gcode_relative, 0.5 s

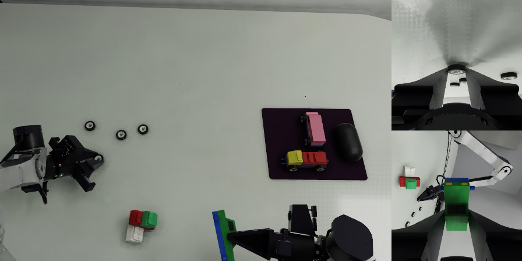R 160 -51 211, 14 99 -8, -24 11 96, 31. L 378 280 14, 48 -51 -72, 72 70 -2, 27. Camera 23 16 885, 46 2 -89, 5 -100 1

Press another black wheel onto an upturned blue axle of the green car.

T1 G91 G1 X0.0 Y0.0 Z0.0 A0.0 B0.0 C0.0 S16.7
T2 G91 G1 X-3.5 Y-39.7 Z58.7 A0.9 B-1.9 C-6.1 S13.8
